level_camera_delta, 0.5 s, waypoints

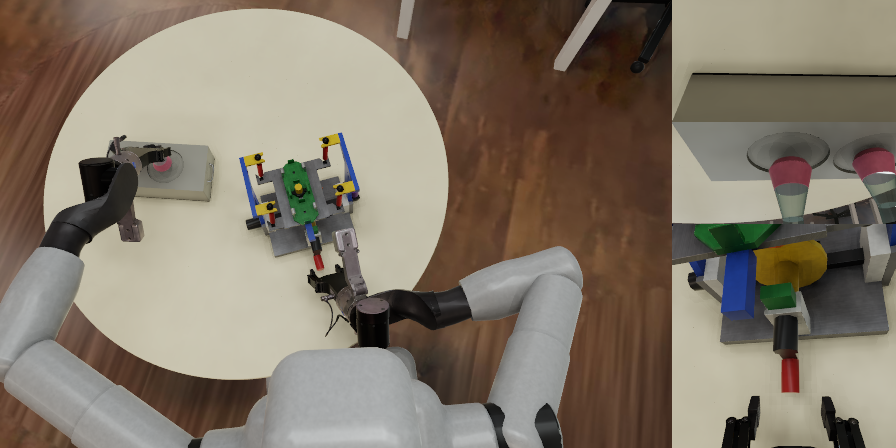R -40 1107 274, -36 74 57, 93 25 26, 52. L -430 1023 538, 1 77 64, -100 -1 2, 20. Camera 1176, -2 94 33, 100 2 0

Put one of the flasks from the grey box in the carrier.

R500500500500500500500 L503462502501500500480
